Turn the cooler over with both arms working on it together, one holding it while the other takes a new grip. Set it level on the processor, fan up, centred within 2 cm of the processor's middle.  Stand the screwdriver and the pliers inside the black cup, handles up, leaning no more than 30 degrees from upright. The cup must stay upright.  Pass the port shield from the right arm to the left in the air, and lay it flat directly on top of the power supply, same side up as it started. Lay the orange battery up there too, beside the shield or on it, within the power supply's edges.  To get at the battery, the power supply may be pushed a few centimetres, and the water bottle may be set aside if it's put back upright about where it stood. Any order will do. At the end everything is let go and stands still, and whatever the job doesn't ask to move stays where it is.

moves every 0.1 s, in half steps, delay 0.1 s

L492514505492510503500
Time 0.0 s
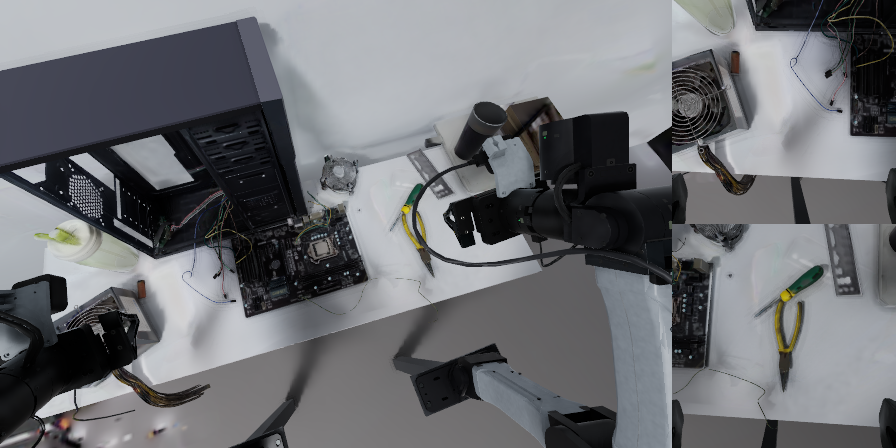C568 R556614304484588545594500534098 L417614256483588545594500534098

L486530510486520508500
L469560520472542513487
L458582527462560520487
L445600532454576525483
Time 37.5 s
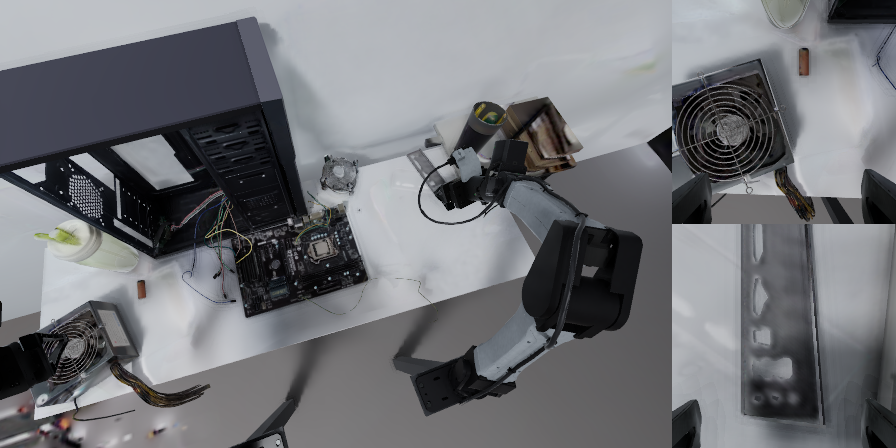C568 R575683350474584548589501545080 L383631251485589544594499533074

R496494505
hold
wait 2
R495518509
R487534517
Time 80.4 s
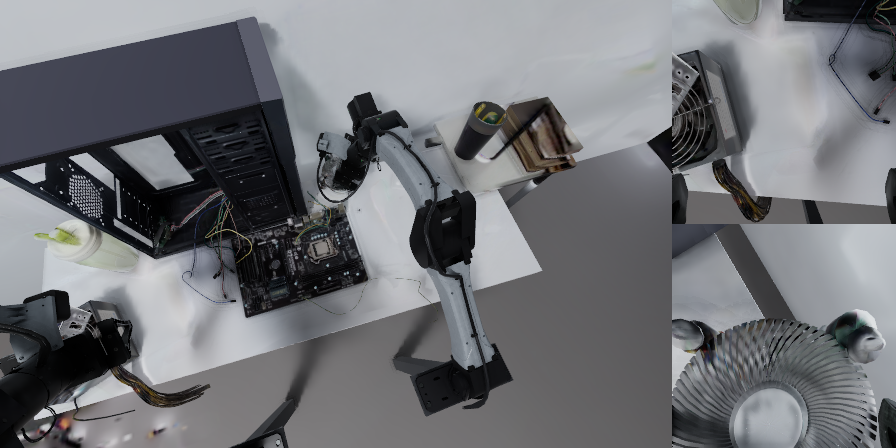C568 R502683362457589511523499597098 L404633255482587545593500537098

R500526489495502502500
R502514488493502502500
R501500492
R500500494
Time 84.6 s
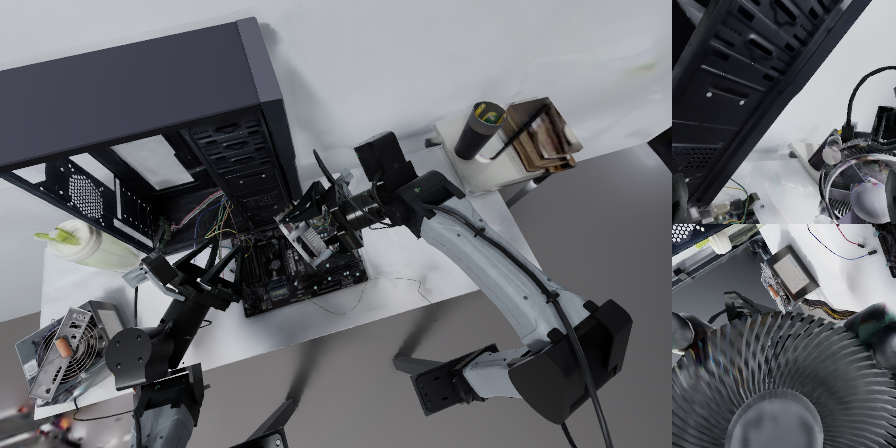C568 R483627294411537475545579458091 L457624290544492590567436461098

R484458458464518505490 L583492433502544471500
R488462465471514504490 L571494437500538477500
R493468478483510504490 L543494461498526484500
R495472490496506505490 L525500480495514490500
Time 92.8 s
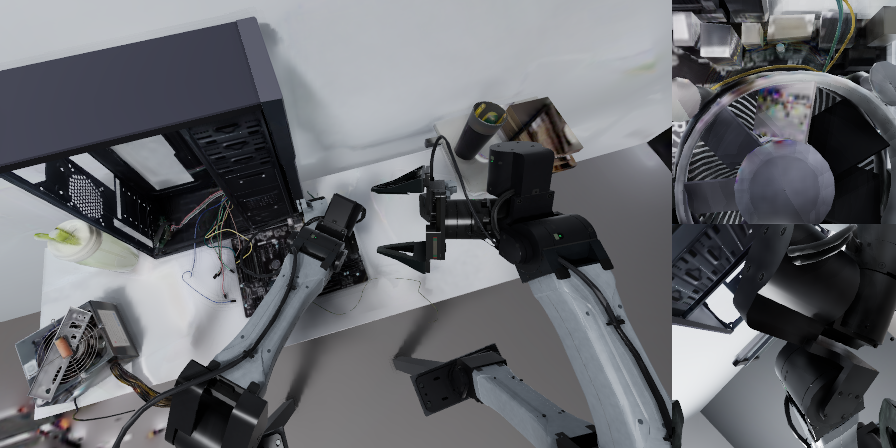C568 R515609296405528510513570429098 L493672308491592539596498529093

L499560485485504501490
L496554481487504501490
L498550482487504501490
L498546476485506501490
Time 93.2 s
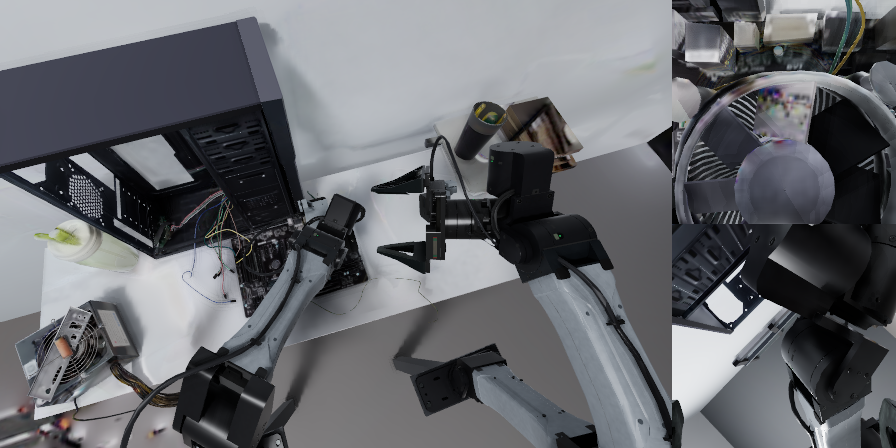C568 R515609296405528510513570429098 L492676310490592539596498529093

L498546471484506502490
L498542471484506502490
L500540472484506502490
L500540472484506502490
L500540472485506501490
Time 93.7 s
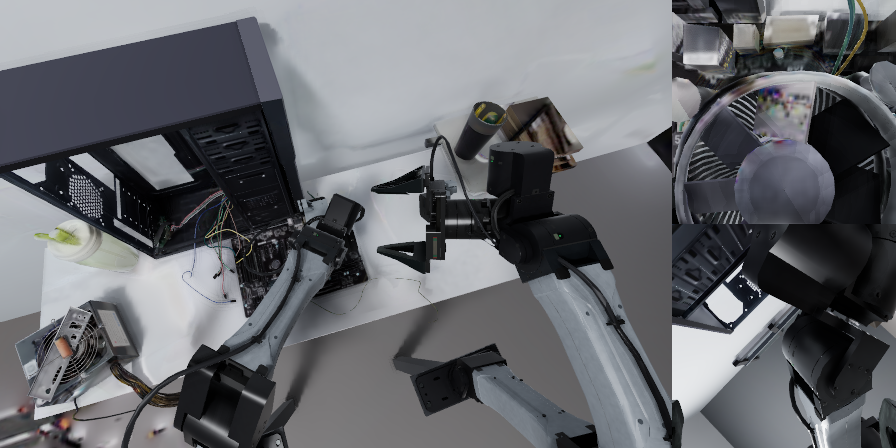C568 R515609296405528510513570429098 L492677310490591539595498530093

L500534472487504501490
L502526477489504500490
L503516486494502500490
L505508493
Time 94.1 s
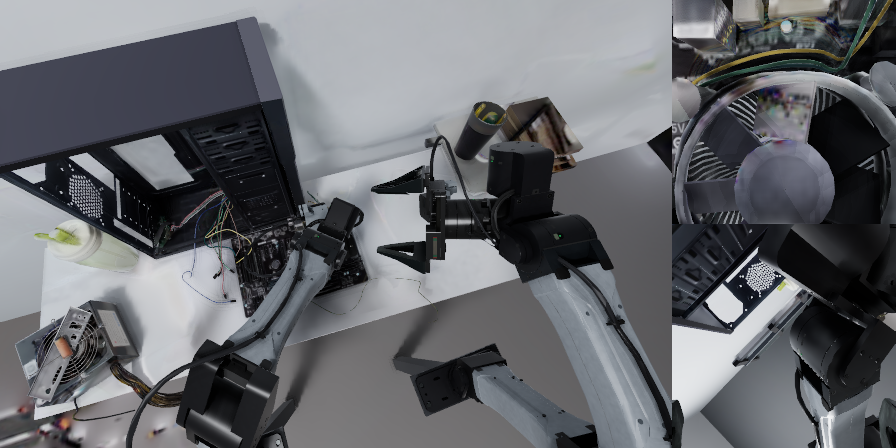C568 R515609296405528510513570429098 L492681308489593535596500528093

L504504495
L504504495
L502504494
L502504494
L501502496
L500504496
L500504496
L500504496
L500502496
L500502496498500499514
L499502497498500499506
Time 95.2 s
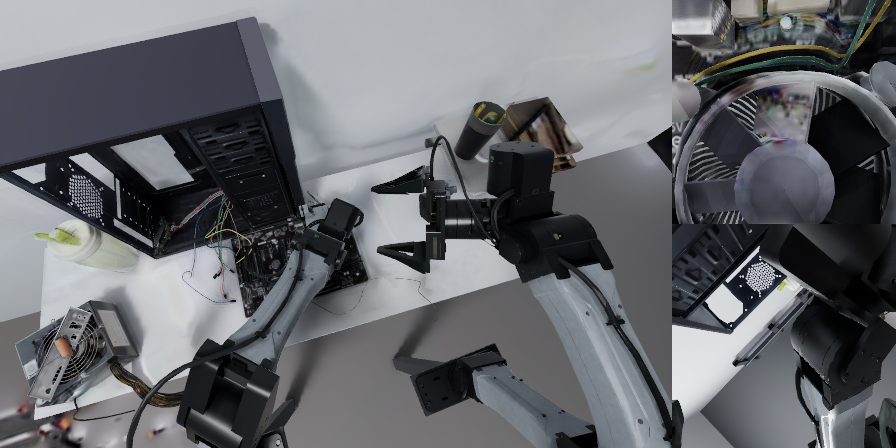C568 R515609296405528510513570429098 L492681307490593534596500528093

L499502497498500499505
L502492507
L501490509
L501490509
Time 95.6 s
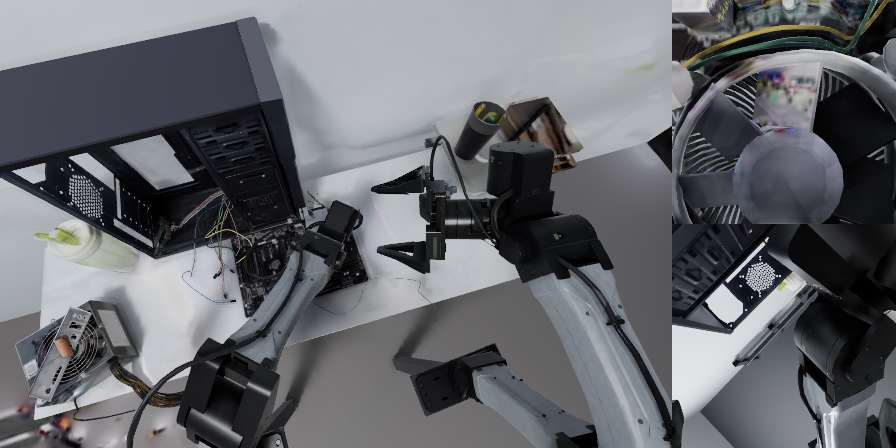C568 R515609296405528510513570429098 L492683306490594532596501528098

L501490509
L503490508
L503492508
L503490510
L501480509
L500470504
L501462503
L500454504
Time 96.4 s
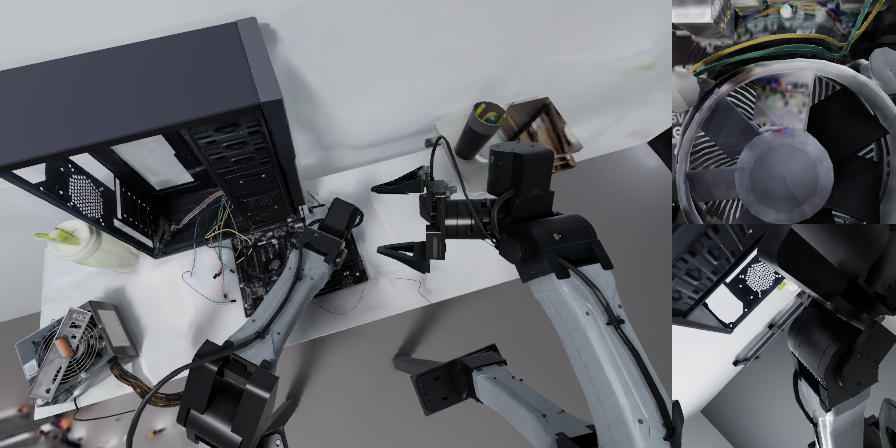C568 R515609296405528510513570429098 L492680306490594531596501528098

L501436498
L499420487507500498500
L496392466510500497500
L494364453512500496500
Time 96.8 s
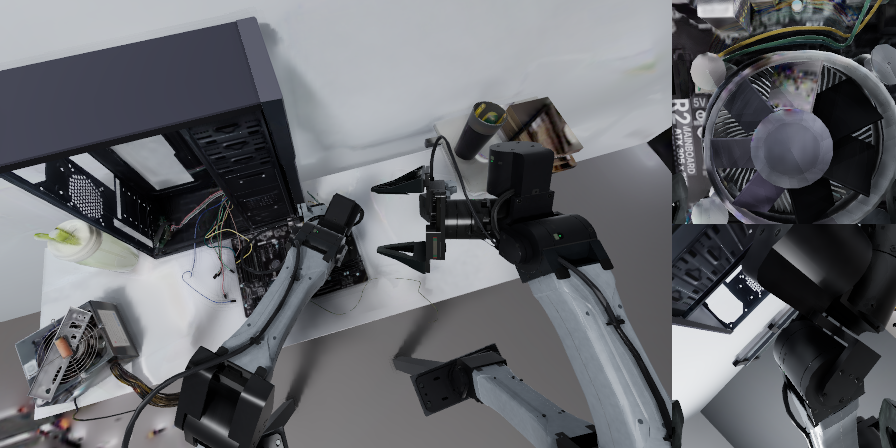C568 R515609296405528510513570429098 L491675303488595528596504527098

L497362452514498497500
L500376455512498496500
L498408467512496496500
L497430473510496497500
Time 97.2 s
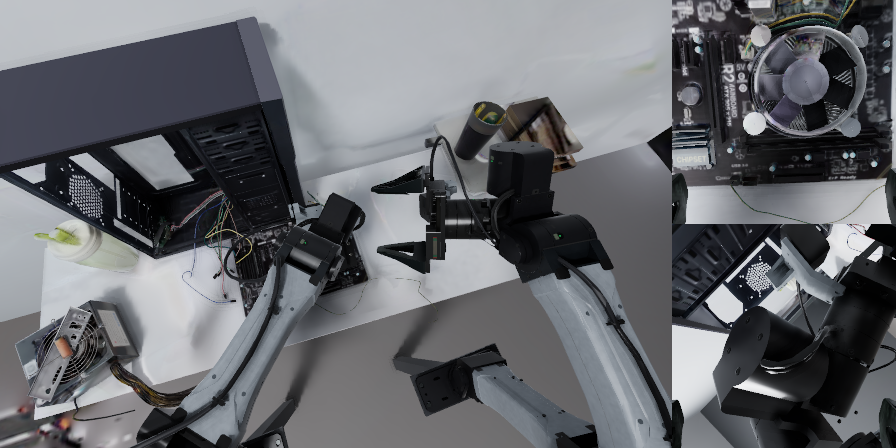C568 R515609296405528510513570429098 L490656295490595530597502526098

L498452484509496499500
L500466494509496499500
L500474500507496498500
L498476499507496498500
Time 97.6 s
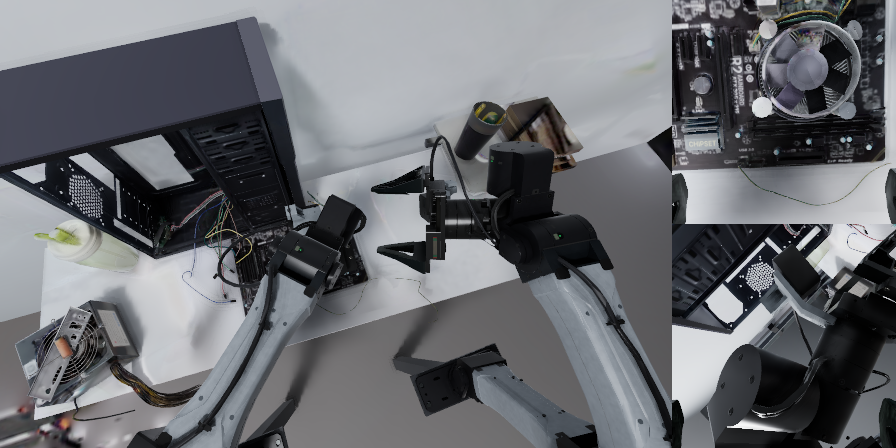C568 R515609296405528510513570429098 L490652292490595530596502526098

L500478500507496498500
L500480500507496498500
L500480500507498498500
L500484500507498498500
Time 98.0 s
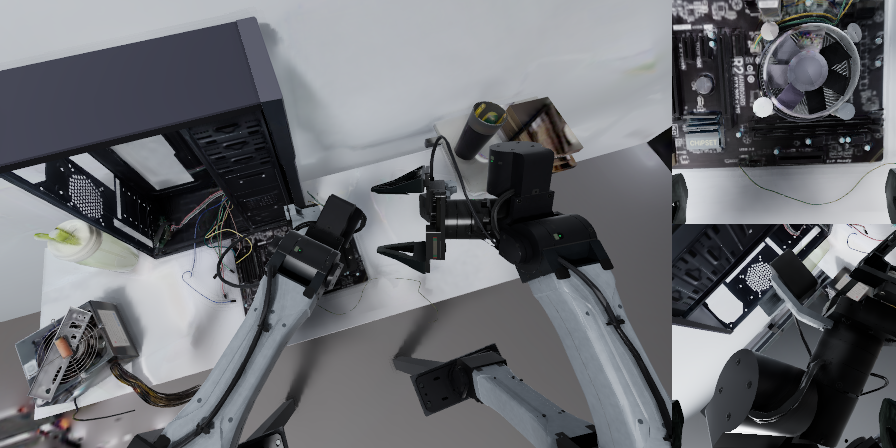C568 R515609296405528510513570429098 L489651292490595531596502527098

L500490500
hold
L500506500
L500508500
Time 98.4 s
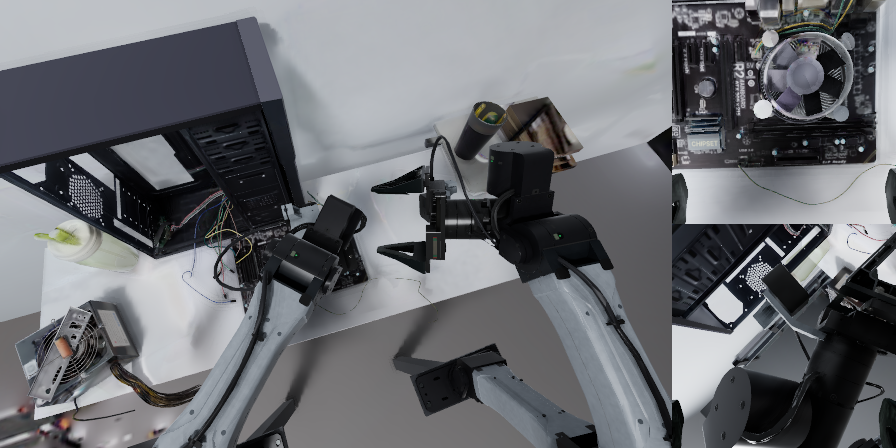C568 R515609296405528510513570429098 L489648292490594534596500528098

L499508497
L499508497
L499508497
L499508497
L499508497
L499508497
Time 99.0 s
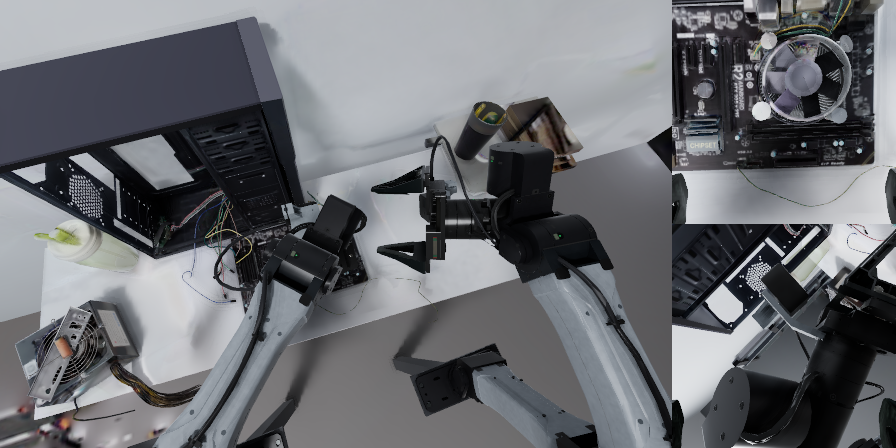C568 R515609296405528510513570429098 L490648293490593535596500528098

L499506497
hold
hold
hold
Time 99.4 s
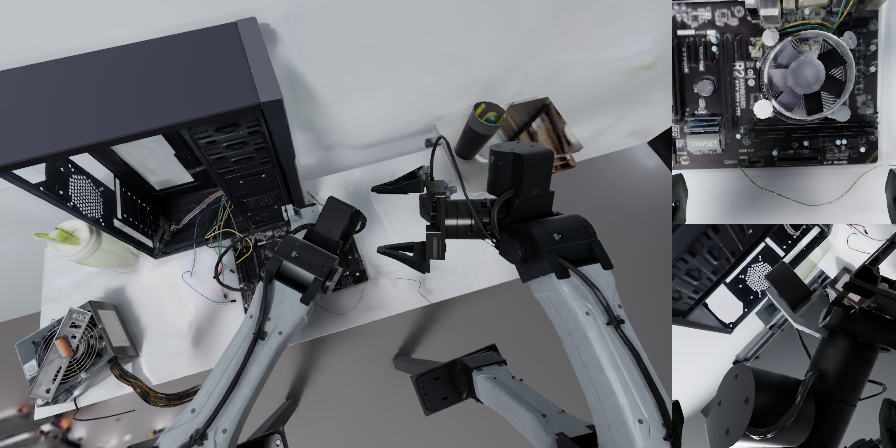C568 R515609296405528510513570429098 L489649292490594534596500528098

hold
hold
hold
hold
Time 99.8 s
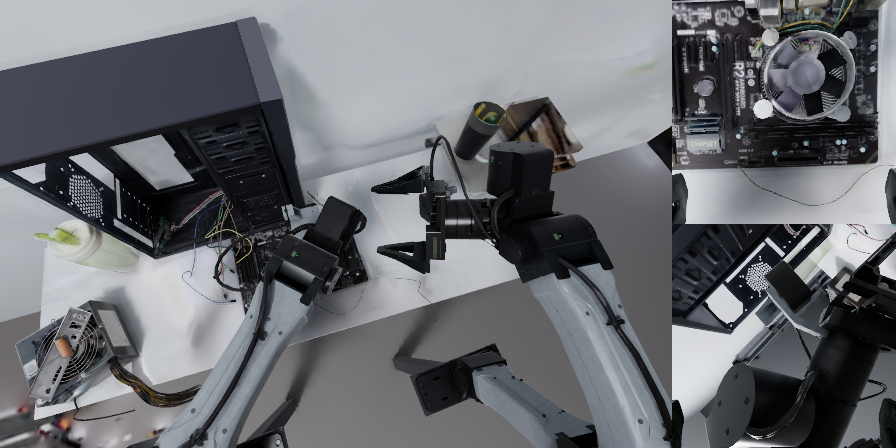C568 R515609296405528510513570429098 L489649292490594534596500528098

hold
hold
hold
hold
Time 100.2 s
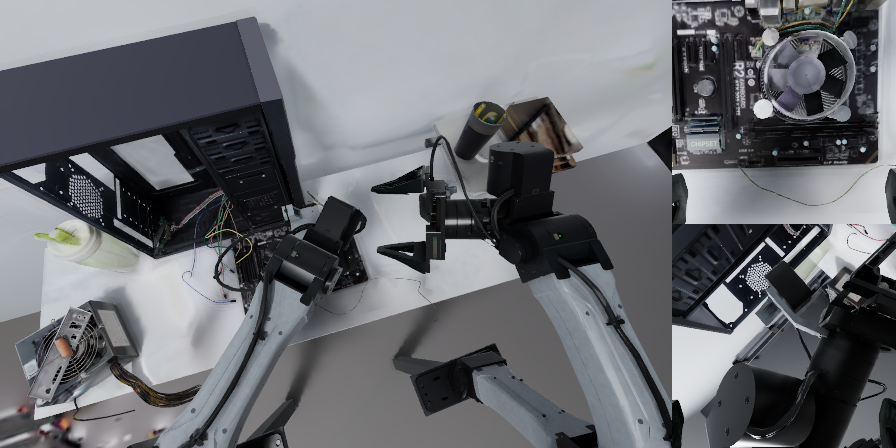C568 R515609296405528510513570429098 L489649292490594534596500528098

hold
hold
hold
hold
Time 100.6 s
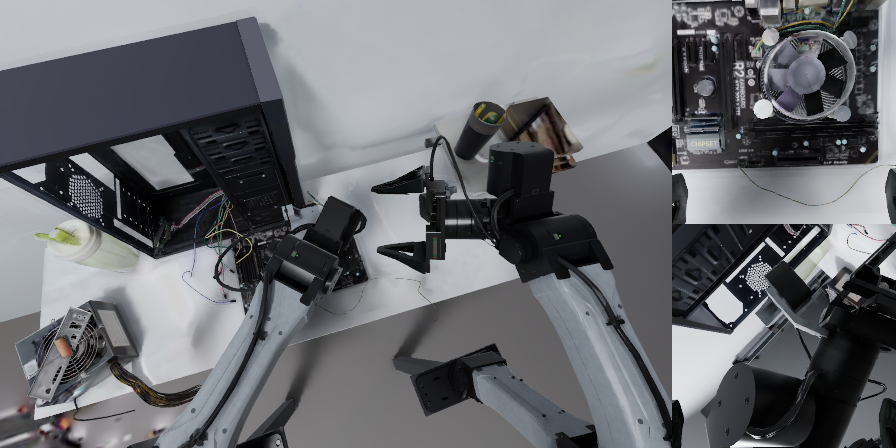C568 R515609296405528510513570429098 L489649292490594534596500528098

done
